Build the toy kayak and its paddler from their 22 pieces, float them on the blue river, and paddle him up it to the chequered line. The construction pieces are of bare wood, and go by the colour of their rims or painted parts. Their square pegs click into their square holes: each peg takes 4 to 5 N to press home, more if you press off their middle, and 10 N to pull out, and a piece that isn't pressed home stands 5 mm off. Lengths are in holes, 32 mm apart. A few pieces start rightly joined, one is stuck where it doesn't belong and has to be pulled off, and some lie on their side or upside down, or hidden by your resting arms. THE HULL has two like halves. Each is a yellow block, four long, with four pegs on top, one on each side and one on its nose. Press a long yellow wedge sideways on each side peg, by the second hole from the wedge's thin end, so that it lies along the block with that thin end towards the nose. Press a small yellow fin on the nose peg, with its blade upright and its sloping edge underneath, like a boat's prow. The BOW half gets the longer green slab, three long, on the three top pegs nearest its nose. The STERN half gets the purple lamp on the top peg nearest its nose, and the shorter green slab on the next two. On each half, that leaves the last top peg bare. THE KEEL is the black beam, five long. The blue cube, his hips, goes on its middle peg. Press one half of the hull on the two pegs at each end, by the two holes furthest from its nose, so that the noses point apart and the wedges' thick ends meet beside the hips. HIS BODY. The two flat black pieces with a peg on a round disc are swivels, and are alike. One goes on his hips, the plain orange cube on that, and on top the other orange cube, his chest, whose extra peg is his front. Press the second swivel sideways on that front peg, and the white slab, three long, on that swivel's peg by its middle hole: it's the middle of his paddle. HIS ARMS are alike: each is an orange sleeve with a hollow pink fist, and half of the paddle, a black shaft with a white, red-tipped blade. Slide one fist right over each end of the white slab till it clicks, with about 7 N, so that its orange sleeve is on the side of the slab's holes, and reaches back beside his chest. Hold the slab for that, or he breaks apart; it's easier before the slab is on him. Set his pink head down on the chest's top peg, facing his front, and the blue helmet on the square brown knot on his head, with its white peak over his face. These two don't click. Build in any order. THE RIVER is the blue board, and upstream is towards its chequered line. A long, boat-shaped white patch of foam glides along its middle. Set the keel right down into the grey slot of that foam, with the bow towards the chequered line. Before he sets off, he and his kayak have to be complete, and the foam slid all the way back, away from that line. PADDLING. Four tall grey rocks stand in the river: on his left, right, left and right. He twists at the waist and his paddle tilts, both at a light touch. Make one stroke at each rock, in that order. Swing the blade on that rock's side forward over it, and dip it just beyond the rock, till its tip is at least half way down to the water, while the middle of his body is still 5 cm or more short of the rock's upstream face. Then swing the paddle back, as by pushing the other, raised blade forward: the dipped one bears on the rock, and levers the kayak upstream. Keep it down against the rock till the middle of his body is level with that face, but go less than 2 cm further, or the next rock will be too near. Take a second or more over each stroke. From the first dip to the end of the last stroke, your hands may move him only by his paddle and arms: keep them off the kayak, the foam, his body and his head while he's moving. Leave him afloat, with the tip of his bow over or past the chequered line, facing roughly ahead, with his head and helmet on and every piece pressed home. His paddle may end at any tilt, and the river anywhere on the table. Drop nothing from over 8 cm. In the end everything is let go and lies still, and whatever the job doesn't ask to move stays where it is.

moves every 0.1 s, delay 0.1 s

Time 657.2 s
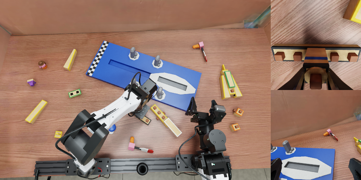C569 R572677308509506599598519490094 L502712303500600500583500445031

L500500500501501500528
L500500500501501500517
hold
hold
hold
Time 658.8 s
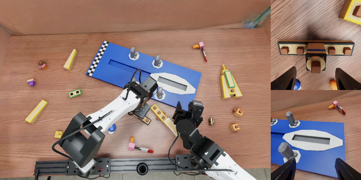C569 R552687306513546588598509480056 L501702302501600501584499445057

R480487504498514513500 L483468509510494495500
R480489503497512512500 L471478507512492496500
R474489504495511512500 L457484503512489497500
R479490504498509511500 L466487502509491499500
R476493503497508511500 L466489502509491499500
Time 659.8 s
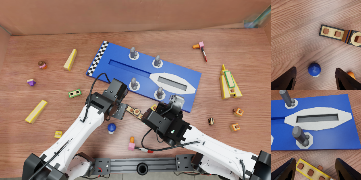C569 R537689306523567570592509461056 L477694303507597523594501466057

R467500500490506509500 L456491500510491499500
R473499500493505508500 L468491500509494500500
R472499499492505508500 L468491500509495500500
R470500499491505507500 L464493500509494500500
R466502500489505507500 L457492499510492499500
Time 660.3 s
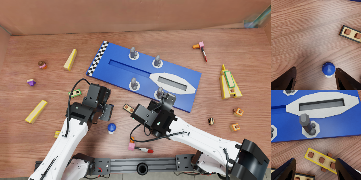C569 R526691306523579557589507454056 L458692302504593536598503483057

R473501499492504507500 L470492499508496499500
R473501498491505507500 L471493498508496499500
R471501498490505506500 L469493499508496498500
R466502499488505507500 L462492498509494497500
R473502499491504506500 L475493499508498498500
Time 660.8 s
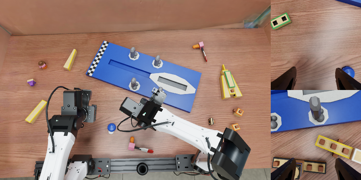C569 R517693305522587544586503450056 L444690302499589545600503497057

R468504498488505506500 L480492498508500498500
R461505497484507506500 L479489498509499498500
R467505499488506506500 L484490499508500499500
R480504498491506507500 L484489500509500499500
R492500498494506507500 L482489500509499499500
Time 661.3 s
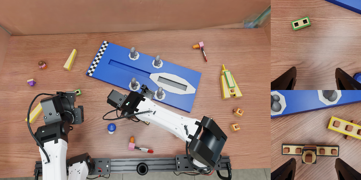C569 R507696304520594527584498446056 L433687301496585553600501505057

R494498499496505505500 L485490500508500499500
R494505502498504503500 L495493500506503500500
R493510504 L503496501503504499500
R494514504501502500500 L504496501502504500500
R495514503 L503496501502503500500
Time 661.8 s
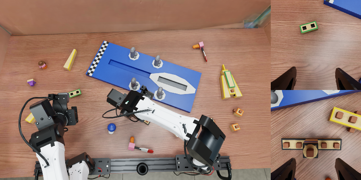C569 R504698304516596523583499444056 L429686301495582557600500507057

R498513502 L503496501502502500500
R501514501500501497500 L503496501502502500500
R502511500500501497500 L502499501501502499500
R503509500 L502502501499502498500
R502506500 L502505502498502498500
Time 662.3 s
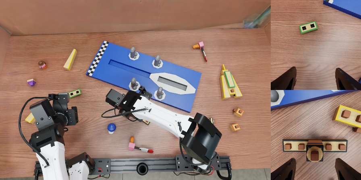C569 R503701304517596523583499444056 L429686301496582557600501507057

R502505500 L502504502498502498500
R502505500 L502502501
R502505500 L502499501
R502505500 L502498501
R502505500 L502497501
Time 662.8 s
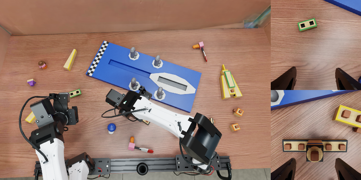C569 R503701304517596523583499444056 L429688301497584555600499507057

R502505500 L502497501
R501503501 L502497501
L501497501
L501497501
L501497501
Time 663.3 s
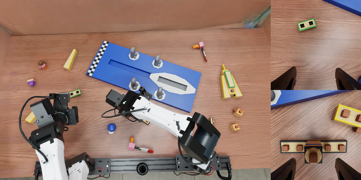C569 R504702304518596522582498443056 L429688301498584555600499506057

L501497501
L501497501
L501498501
L500498501
L500498501
L500498501
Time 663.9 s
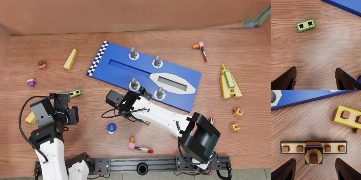C569 R504702304519595523582498443056 L430688301498583555600498505057

L500498501
L500498501
L500498501
L500498501
L500498501
L500498501
L500498501
L500498500
L500498500
L500498501
R498507500500500502500 L500498501
R496514500 L500498501
R498517497499500502500 L500498500
R500514495 L500498501
R500508494497501501500 L500498500
R499504493496500501500 L500498500
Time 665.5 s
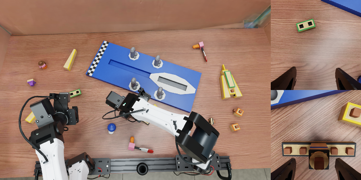C569 R502706305516595525582501443056 L430688301498583555600498505057

R499507494497500501500
R500509496 L500498501
R501511496 L500498501
R502512497
R503512497498500499500
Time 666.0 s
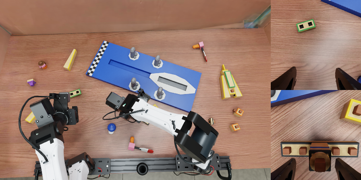C569 R502709305515596525582502443056 L430687301498583555600498505057

R503510497
R503506497
R502503497
R502502497
R502502497
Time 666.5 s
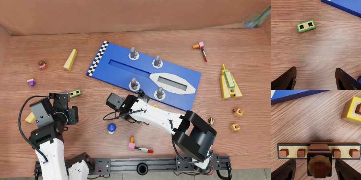C569 R502711305516596524582501443056 L430687301498583555600499505057

R502502498
R502502497
R501502498
R501502498
R501501498
R501502498
R501502498
R501502498
R501501498
R501501498
R501501498
R501501498
R501501498
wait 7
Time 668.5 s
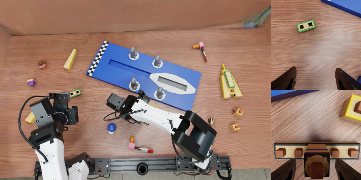C569 R502711304516596523582500443056 L430687301498583555600499505057

R500499501500500500462
R500499501500500500462
R500499501500500500482
R500499501500500501488
R500499501500500501488
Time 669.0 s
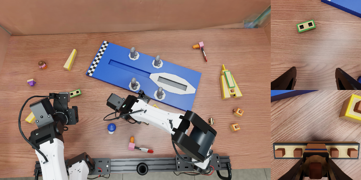C569 R502711304516596523582500443031 L430687301498583555600499505057

R500499501500500500488
R500480500
R500460501
R503441508
R501428519504498507490
R511424529505496508490
R522427535505495507490
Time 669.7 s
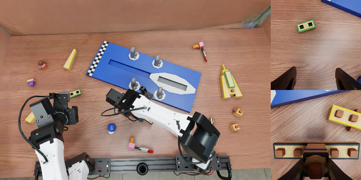C569 R508693307519596520582496443031 L430687301498583555600499505057

R527442535504493505490
R526455532504492504490
R526462529503491503490
R518469520503492502490
R520472522503492503490
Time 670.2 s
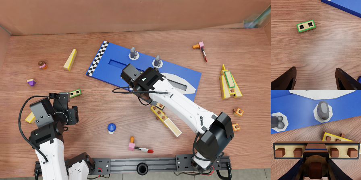C569 R519682317517596520584497446031 L430687301498583555600499505057

R524474525503492503490
R531474529504492503490
R523475523504493503490
R522480522504492502490
R523485525504491503490
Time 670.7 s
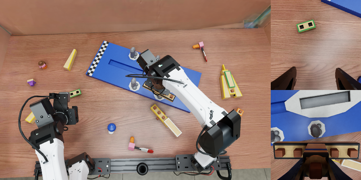C569 R529680325516597519587495450031 L430687301498583555600499505057

R529489530504491503490
R523490524504492502490
R521498520503492501490
R521507521502492501490
R527515522501492500490
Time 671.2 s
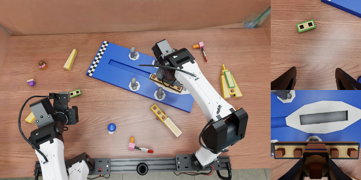C569 R540681337511596524590501455031 L430687301498583555600499505057

R523513515499494499490
R519521512498494499490
R516527513499494500490
R518532513498494500490
R517527510497495499490
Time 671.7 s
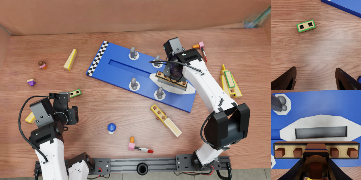C569 R548690343510596525591501459031 L430687301498583555600499505057

R513515506498497500490
R511505504499499502490
R507507503
R503511503500499501490
R500514501
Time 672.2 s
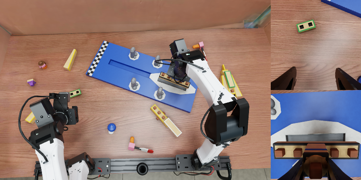C569 R551695344510597523591501459031 L430687301498583555600499505057

R500513501500497499490
R499512500
R499510500
R500509501
R500510502
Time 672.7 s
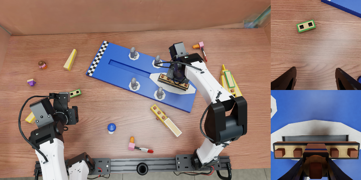C569 R551700345509597524592501460031 L430687301498583555600499505057

R499509501500498499490
R500506501
R500503500
R499501501
hold
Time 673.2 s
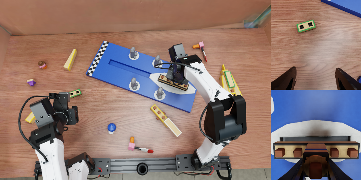C569 R552702344509597523592500461031 L430687301498583555600499505057

hold
hold
hold
hold
hold
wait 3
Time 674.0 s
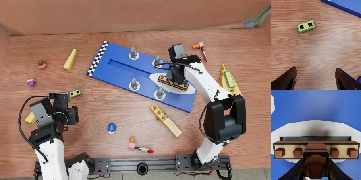C569 R551702345509597523592500462031 L430687301498583555600499505057

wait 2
R501502502
R501505503
R500507503
R501508503
R501508502500500499490
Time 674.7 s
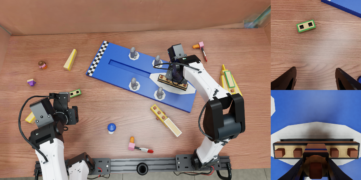C569 R551704346510597524593500462031 L430687301498583555600499505057

R501506500
R502504499
R501502499
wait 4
R502491500502501502490
R504482502504501504490
R503486501503501503490
R501489500502500503490
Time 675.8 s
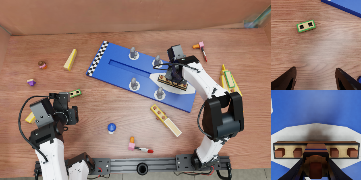C569 R551705346510596524593500462031 L430687301498583555600499505057

R500493500501500502490
R499495499
R499498498500500501490
R500501498
hold
hold
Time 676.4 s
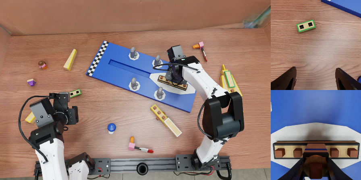C569 R551706346510597524593499463031 L430687301498583555600499505057

R500498500
R500497500
R500498500
R500497500
R500497500
R500497500
R500497500
R500497500
R500497500
R500497500
R500497500
R500497500
R500497500
R500497500
R500497500
R499497500
R499497500
R499497500
R499497500
R499497500
R499497500
R499497500
R499497500
R499497500
R499497500
R500498500
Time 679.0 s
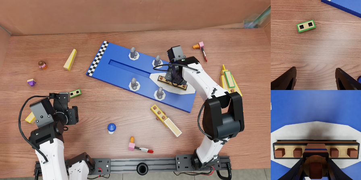C569 R551706346509597524593500463031 L430687301498583555600499505057

hold
hold
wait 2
R500492505
R498485510502500500490
R498487510
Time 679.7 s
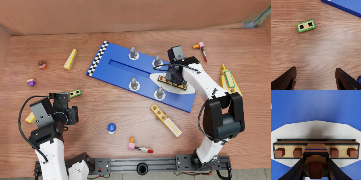C569 R551705344510597522593499463031 L430687301498583555600499505057

R498491510503500500490
R500498505
R501501504501500499490
R501503502
R501504501500500499490
R502504500
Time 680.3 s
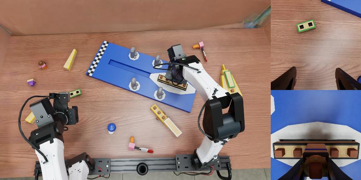C569 R551704346509597524593500463031 L430687301498583555600499505057

R502503501
R502503501
R502503500
R501503500
R501503500
R501503501
R502503501
R502503501
R501503501
R501503501
R501503501
R502503501
R502503501
R501503501
R501503501
R501503501
R501502501
R501503501
R502502501
R502503501
R501503501
R501503501
R501503501
R502502501
R504496508502501499490
R507488516504503500490
R505492513503502500490
R503495510
R501502503500500499490
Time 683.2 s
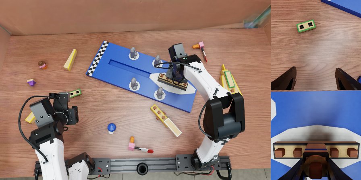C569 R552703347509596525592501462031 L430687301498583555600499505057

R500504500
R499506499498499498490
R500509496497499498490
R501510495497499498490
R501510495497499498490
R500508496497500498490
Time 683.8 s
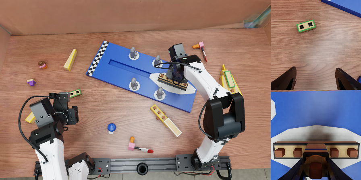C569 R552704347509596525592501462031 L430687301498583555600499505057

R500506498
R500506498
R500506498
R500506498
R500506498
R500506498
R500506498
R499505499
R499503499
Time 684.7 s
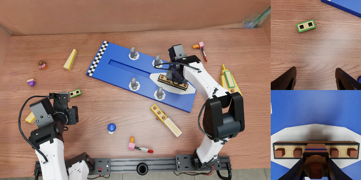C569 R552705346510597523592499462031 L430687301498583555600499505057

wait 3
R497489502503499502490
R494479503506499504490
R495484503505499503490
R496487502504499503490
R497493501502499502490
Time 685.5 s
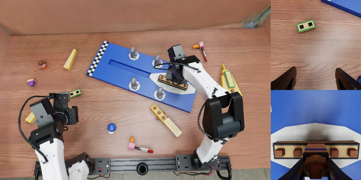C569 R552705346510597524593499462031 L430687301498583555600499505057

R498496501
R499499501501499501490
R499502500
hold
hold
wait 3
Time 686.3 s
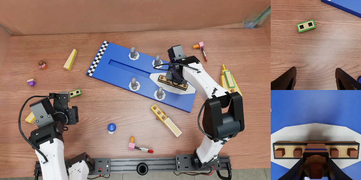C569 R552706346510597524593499462031 L430687301498583555600499505057

hold
R499498500
R499498500
R499497501
R499497501
R499497501
R499497501
R499497501
R499497501
R500497501
R500497501
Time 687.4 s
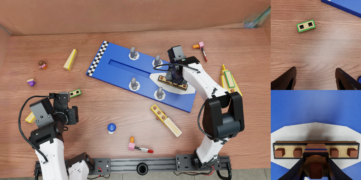C569 R551706346510597524593500463031 L430687301498583555600499505057

R500497501
R500497501
R500497501
R501497501
R501497501
R501497501
R501497501
R501497501
R500497501
R500498501
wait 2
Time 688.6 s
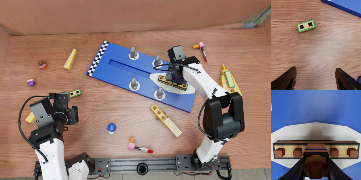C569 R551706346510597524593500463031 L430687301498583555600499505057

hold
R500500501500501500490
hold
R500502501499501500490
R501503501
R501505500498501499490
R500507500
R500509500497501499490
R501511499497501499490
R501513499496501499490
R502515498495501498490
R501516498495501498490
R502516498495501498490
R501518497495501499490
R501521495495501499490
R501525493495501499490
R501528490494500499490
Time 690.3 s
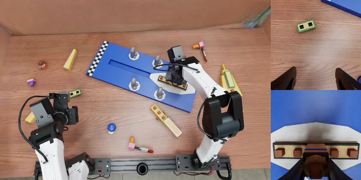C569 R551708346509597524593500463031 L430687301498583555600499505057

R501528488493500499490
R501527488492500499490
R501524488492500499490
R501523488492500499490
R501522488492500499490
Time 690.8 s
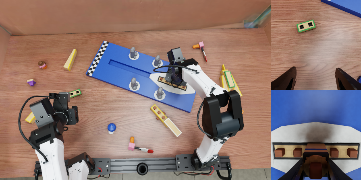C569 R551710346509597524593500463031 L430687301498583555600499505057

R501522488492500499490
R501511495496501499490
R500500502500501499490
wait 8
R500502501
R500502501
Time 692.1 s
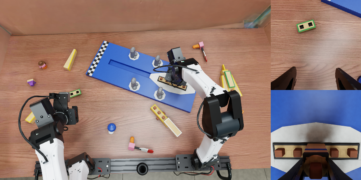C569 R551709346510597524593500463031 L430687301498583555600499505057

R501502501
R501502501
R501502501
R501502500
R501502501
R501502501
R501502500
R500502500
R500502500
R501502501
R501502500
R501502500
R501502500
R501502500
R501502500
R501508496498500500490
R500514492495500500490
R500518489494500500490
R500523487492499500490
R501526485491499500490
R501529483490499500490
R501529483490499500490
R501528483490499500490
R501528483490499500490
R502528483490499499490
R501514492496500500490
R501500500501500500490
hold
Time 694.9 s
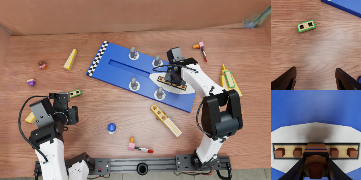C569 R551710346510597524593500463031 L430687301498583555600499505057

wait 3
R501502499
R501502499
R501502499
R501502499
R501502499
R501502499
R501502499
R502502499
R502502499
R502502499500500499528 L515502498496498498500
R502502499500500499528 L530503497492495497500
R502502496498500500517 L538503496489492496500
R501503494 L523499499493489498500
R501503494 L520498500493486498500
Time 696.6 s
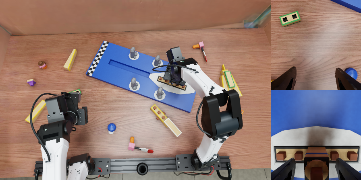C569 R551709347510596526593500462057 L442689300503588547600495503057

R501503494 L526500499491486498500
R501503494 L534500499490486497500
R501503494 L522498501493486498500
R500503494 L522499501493485498500
R500503494 L528498500493486497500
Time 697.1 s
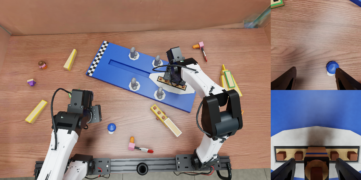C569 R551709347510596525593500462057 L456691298502595531599493514057

R500502495 L537500500491486496500
R500502495 L526499501494487497500
R499490498500499501500 L527499501493487497500
R498478500501499501500 L531499500492487497500
R497466504503499502500 L540501500490488496500
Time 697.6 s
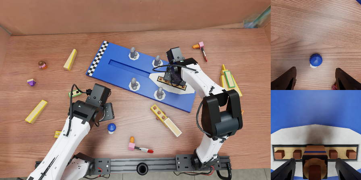C569 R552709345511597522593498462057 L471692297503598518597493524057

R495463511506499503500 L530501499493489497500
R497457512508499503500 L532501498492489496500
R500455508506499502500 L537500497490489495500
R502452506505499502500 L545502497488489494500
R501459508506499503500 L535501497491491494500
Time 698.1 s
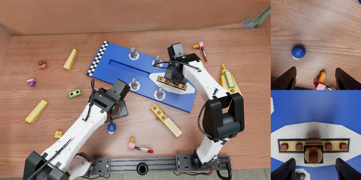C569 R551700346511597522593498462057 L483693297504600508594493534057

R515467508506499503500 L535501495490491494500
R529473506504499502500 L538501495489490494500
R539475506503499502500 L546503494487490494500
R528476506504497502500 L535503494489492495500
R520472506506496503500 L536502493489491495500
